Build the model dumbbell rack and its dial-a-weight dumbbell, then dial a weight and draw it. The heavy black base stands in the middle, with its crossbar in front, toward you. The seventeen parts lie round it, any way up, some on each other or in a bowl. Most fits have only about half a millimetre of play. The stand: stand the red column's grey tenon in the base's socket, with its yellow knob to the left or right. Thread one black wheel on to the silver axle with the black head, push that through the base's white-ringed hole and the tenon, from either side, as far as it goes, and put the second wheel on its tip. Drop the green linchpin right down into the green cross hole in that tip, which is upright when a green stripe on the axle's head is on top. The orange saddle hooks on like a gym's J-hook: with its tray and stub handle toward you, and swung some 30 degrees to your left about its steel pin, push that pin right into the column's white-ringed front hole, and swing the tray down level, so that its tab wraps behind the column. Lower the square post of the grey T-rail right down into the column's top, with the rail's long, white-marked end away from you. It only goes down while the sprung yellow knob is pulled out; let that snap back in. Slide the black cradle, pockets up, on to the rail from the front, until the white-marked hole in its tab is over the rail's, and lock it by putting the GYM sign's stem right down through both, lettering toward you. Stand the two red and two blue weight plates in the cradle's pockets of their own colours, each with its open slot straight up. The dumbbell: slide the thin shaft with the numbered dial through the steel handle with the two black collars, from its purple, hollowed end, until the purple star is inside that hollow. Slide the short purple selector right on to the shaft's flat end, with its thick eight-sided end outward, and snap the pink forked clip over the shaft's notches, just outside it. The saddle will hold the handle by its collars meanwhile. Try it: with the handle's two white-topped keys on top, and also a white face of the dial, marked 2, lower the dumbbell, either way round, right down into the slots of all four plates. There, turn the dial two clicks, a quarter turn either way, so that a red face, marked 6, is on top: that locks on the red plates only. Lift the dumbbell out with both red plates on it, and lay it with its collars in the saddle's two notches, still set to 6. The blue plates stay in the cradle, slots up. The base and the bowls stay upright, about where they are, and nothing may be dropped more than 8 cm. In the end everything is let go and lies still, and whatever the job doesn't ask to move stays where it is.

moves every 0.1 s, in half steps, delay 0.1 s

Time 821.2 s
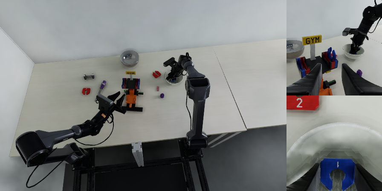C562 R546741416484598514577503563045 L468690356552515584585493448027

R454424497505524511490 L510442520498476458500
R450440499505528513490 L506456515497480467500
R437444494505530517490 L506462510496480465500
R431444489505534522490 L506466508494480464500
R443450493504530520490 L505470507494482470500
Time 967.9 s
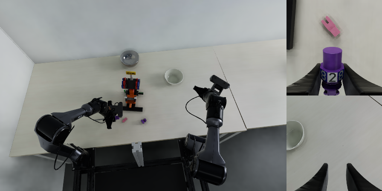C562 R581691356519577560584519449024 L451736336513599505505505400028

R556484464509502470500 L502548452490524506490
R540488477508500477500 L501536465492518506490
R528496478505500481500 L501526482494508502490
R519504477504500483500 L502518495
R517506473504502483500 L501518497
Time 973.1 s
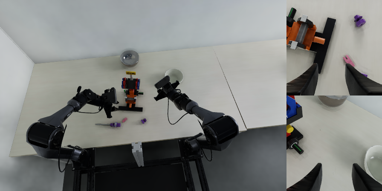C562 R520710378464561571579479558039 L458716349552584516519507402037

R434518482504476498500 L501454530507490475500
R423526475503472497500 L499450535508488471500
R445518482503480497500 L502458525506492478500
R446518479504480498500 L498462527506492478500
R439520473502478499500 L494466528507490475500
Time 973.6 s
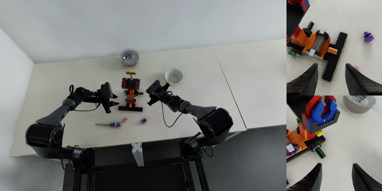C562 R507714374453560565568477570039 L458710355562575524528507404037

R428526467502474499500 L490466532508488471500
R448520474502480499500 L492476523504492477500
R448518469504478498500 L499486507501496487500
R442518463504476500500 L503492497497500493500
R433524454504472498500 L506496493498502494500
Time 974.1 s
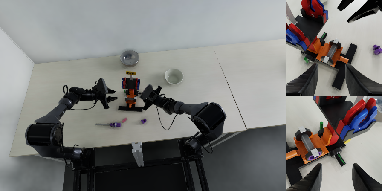C562 R495718368444559558557477579039 L455706361569565532536508407037

R451520466502480499500 L506496493
R454520463502480499500 L506496493
R449522454502476499500 L506496493
R440526444504472500500 L504496494
R457520459504478498500 L503498497
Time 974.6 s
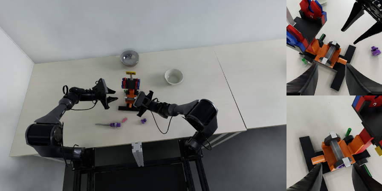C562 R484723360436559549544477587039 L456705360570564531536506407037

R460520456504480498500
R457522448502478499500
R450526436503474501500
R464520454503480501500
R467520451503480501500
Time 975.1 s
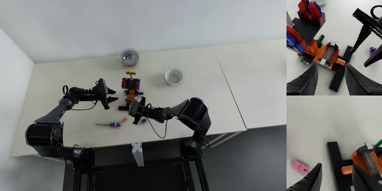C562 R474728349428558538529475592039 L456705360570564531536506407037

R466524443502478499500
R462526434502474499500
R472520447502480499500
R477518453500482500500
R481514458501484502500
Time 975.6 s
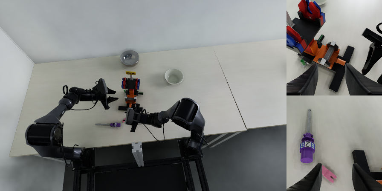C562 R468732338423558528516475595039 L456705360570564531536506407037

R484514461500486500500
R486512467502488499500
R489512472502490499500
R491510478502492499500
R492508482500494500500
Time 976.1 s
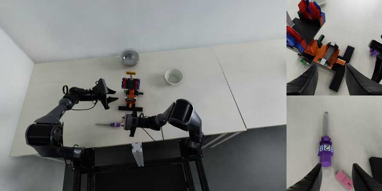C562 R464735331421558522508475596039 L456705360570564531536506407037

R493506483500494500500
R494506485
R493506483501494502500
R495504489
R498502494
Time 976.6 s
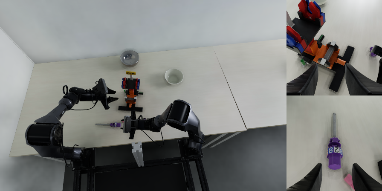C562 R463736327420557518504475597039 L456705360570564531536506407037

hold
hold
hold
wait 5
R493508503
R484516504
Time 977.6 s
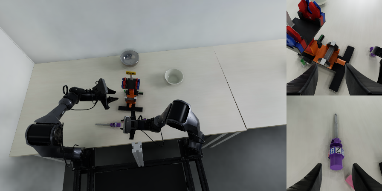C562 R463736327420557518504475597039 L456705360570564531536506407037

R479520507500498500500
R471518510
R476506510
R478504509
R478504509
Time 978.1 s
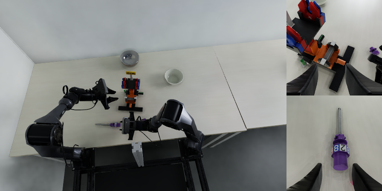C562 R461742327421559517502475597039 L456705360570564531536506407037

R478504509
R478504509
R480502510
R480502510
R480502510
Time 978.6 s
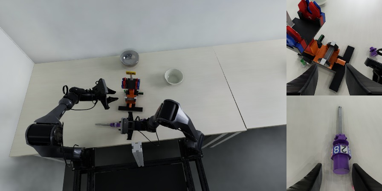C562 R459744328421559516502475597039 L456705360570564531536506407037

R480500510
R484496509
R488494507
R490492506
R490492506
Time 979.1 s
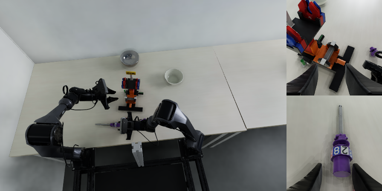C562 R458746328421559516501475597039 L456705360570564531536506407037

R490490506
R490490506
R492492506
R493496505
R497498503
hold
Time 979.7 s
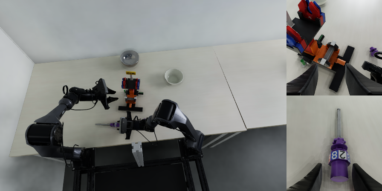C562 R456745329420557517502475597039 L456705360570564531536506407037

hold
hold
R500500500500500500460
R500500500500500500460
R500500500500500500475
R500500500500500500478
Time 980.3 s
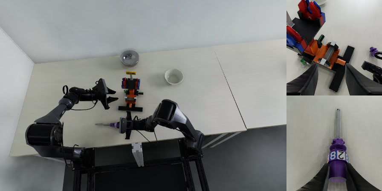C562 R456745329420557517502475597022 L456705360570564531536506407037

R500500500500500500478
R500500500500500500478
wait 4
R501484502
R503470501
R503456501
R502448499
R530452494499500498490
R559456491
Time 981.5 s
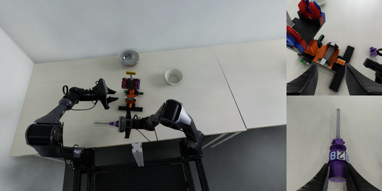C562 R456738329420557517502474596022 L456705360570564531536506407037

R578462490
R586468499500502500490
R588472509503502501490
R588472514
R584470520504500505490
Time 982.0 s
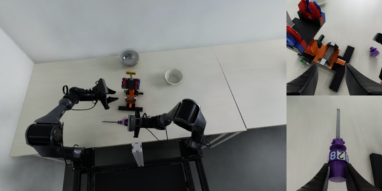C562 R471732329421558519503473596022 L456705360570564531536506407037

R583472522504500505490
R574476522502500506490
R574482522502498506490
R574484523500498506490
R553486513500498506490
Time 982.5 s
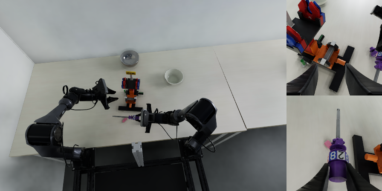C562 R489728337420556522505470595022 L456705360570564531536506407037

R551490514498496505490
R557492518496496506490
R568494528494498507490
R570496529494496507490
R568502535492496507490
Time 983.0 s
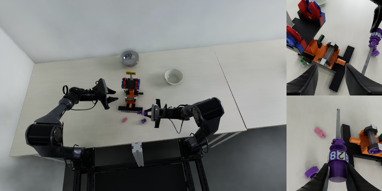C562 R500727343418553521506471596022 L456705360570564531536506407037

R569504541492494507490
R558506535494494507490
R553510541495496504490
R551514546495496504490
R552516552495498504490
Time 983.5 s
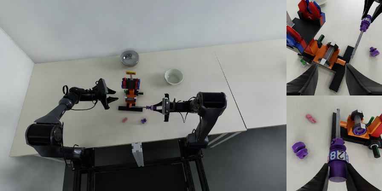C562 R514729354416551518504474596022 L456705360570564531536506407037

R538512534
R525512529
R518514527499498503490
R517514532
R516512528
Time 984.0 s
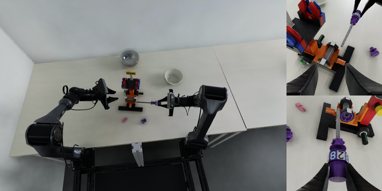C562 R520732362416551517504474596022 L456705360570564531536506407037

R514508523
R511506515
R509506511499500503490
R506506510
R506504508
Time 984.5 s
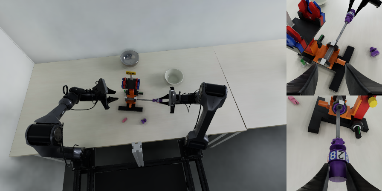C562 R522734367416551517504474596022 L456705360570564531536506407037

R500502504
R493502499
R492502497
R494500496
R497500497
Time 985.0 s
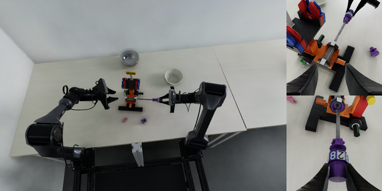C562 R522735368416551518504474596022 L456705360570564531536506407037

R497500497
R497500497
R497500497
R497500497
R498498496
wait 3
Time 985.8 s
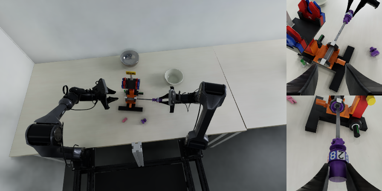C562 R522735368415550518505474596022 L456705360570564531536506407037

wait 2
R493500499
R488502496
R484502498
R482502499
R486502502
R490502502
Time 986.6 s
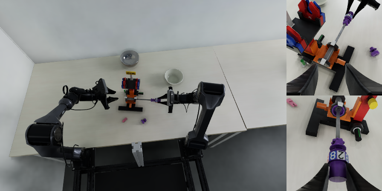C562 R519734367415549517504475597022 L456705360570564531536506407037

R493504503
R493504503
R492502501501500497490
R490500502
R493500503
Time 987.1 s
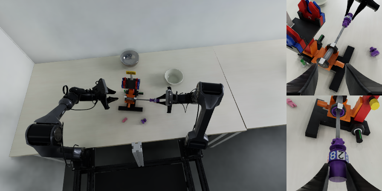C562 R518735367415550517504475597022 L456705360570564531536506407037

R494498502
R496498502
R496496502
R496498502
R496498502
R496496502
R498496501
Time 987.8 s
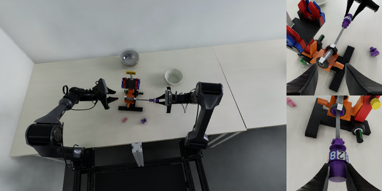C562 R517735367415551517504474597022 L456705360570564531536506407037

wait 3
R503498501
R505498502
R507500501
R509500501
R509500501
R511500500
R513500501
R513502501
R515504500
R515504500
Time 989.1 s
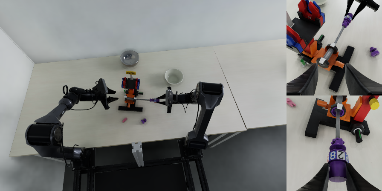C562 R518735367415550517504474597022 L456705360570564531536506407037

R513506499
R511508500
R509508501
R509508501
R511508500
R509506501
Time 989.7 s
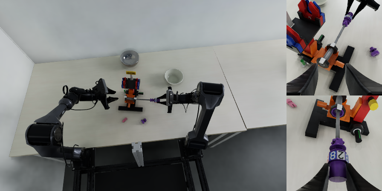C562 R519735367415549517504474596022 L456705360570564531536506407037

R507506501
R503506503
R502504504
hold
hold
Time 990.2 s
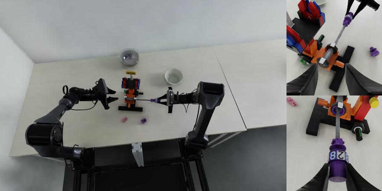C562 R519735367415550517504474597022 L456705360570564531536506407037

hold
hold
L506482500504506516488
L515464500508512529488
L514454503510512541493
L507454508513508547500
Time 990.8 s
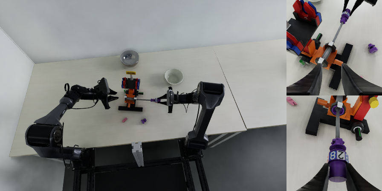C562 R519735367415550517504474597022 L458703359566570528530509405026

L496466512513500549500
L491476515513494549500
L485484521517488547500
L485486528519486546500
L486490534523484545500
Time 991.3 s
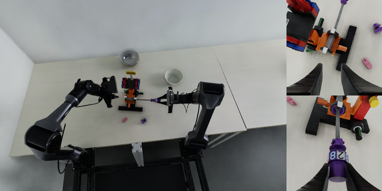C562 R520735367415550517504474597022 L458700359540587529522521405025

L490494539526484541500
L498504542529486540500
L506510545531488539500
L521516545536492535500
L529520544538496534500
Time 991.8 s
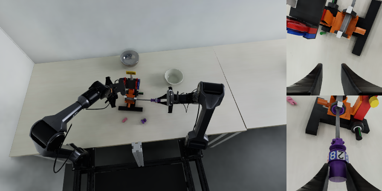C562 R520735367415550517504474597022 L456704363508590543520540411025

L545532536539506532500
L554546527537512532500
L544532519527512519500
L544536508523516514500
L548542500521518515500
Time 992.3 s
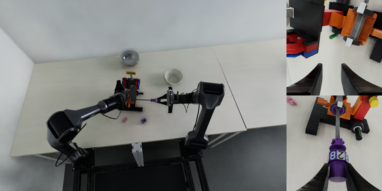C562 R520735367415550517504474597022 L462713368489579560506561421025

L550550497519520516500
L547548494514520514500
L540540492510518509500
L534532493509516505500
L529526492506514504500
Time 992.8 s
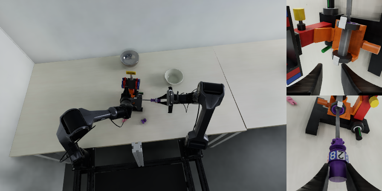C562 R520735367415550517504474597022 L469724366488572568489567427025

L526520494505514502500
L524516495503512503500
L524512495503510501500
L521512493503510501500
L521512493504510500500
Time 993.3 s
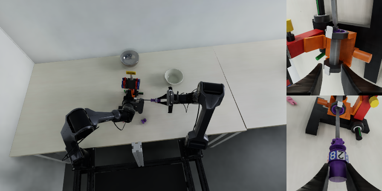C562 R520735367415550517504474597022 L471728365489571570484568428025

L521514493505510502500
L518508497503508501500
L514502498502506499500
L511498500502506499500
L511498500502506499500
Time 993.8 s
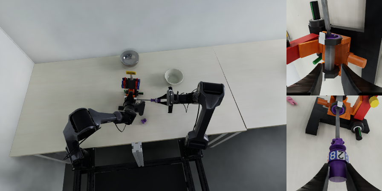C562 R520735367415550517504474597022 L472730364489570571481568429025

L513498499
L513498499
L511498500
L508498499
L504500500
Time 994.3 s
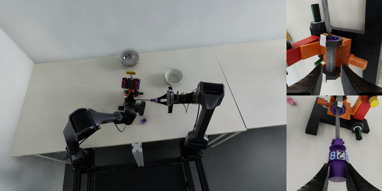C562 R520735367415550517504474597022 L473730365491569571480569430025

hold
hold
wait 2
L499508509
L499516518
L497514519
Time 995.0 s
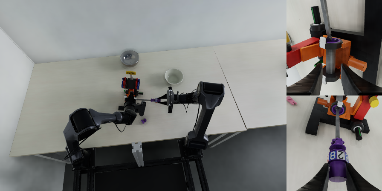C562 R520735367415550517504474597022 L474731365492570571479569431025

L498512522
L498508522
L501508523
L502502516
L502502516
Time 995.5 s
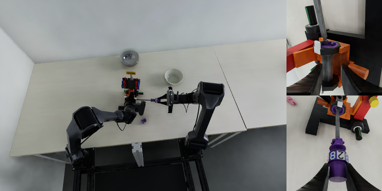C562 R520735367415550517504474597022 L473734367491570571478568430025

L501502519
L500504522
L501504519
L500502515
L500500511
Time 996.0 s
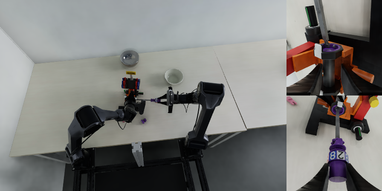C562 R520735367415550517504474597022 L473736369492570571478568430025

L501496508
L501496508
L501496508
L501496508
L500496506
L499498503
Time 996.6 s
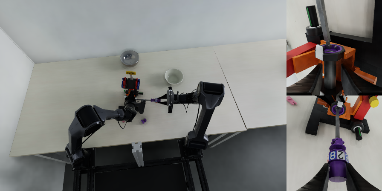C562 R520735367415550517504474597022 L473736370492570571479569430025

hold
L500500500500500500474
L500500500500500500474
L498500501500500500484
L497500499500500500484
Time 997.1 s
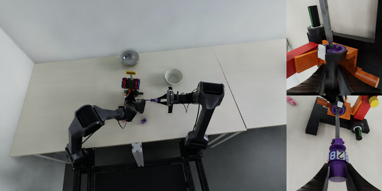C562 R520735367415550517504474597022 L473736371492570571479569431016

L499500498500500500484
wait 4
L500500500500500494490
L500500500500500489490
L502500499499500483490
L502500499499500481490
L502500499499500481490
L502500499497502482490
